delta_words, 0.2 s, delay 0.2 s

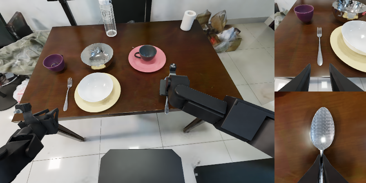R 150 529 306, 3 94 35, 100 1 -10, 4. L -342 460 173, -9 48 87, 99 -1 10, 34. Base. Camera 548, 0 87 50, 100 0 0

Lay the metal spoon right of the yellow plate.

R left 2 up 8 tipaway 0 close 4 L open 2 B500500500
